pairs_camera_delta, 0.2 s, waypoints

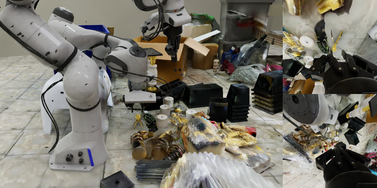R 135 -146 966, 13 79 61, 41 -60 69, 0. L -21 78 1153, -2 72 69, -100 2 -5, 45. Camera 575, 0 -93 -37

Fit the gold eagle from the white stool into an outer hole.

R: position x=-2 y=-8 z=+8 rotation rx=+0.9 ry=+0.4 rz=+1.8 grip=+1 | L: position x=+4 y=+15 z=-5 rotation rx=+0.5 ry=-2.2 rz=-1.0 grip=-1
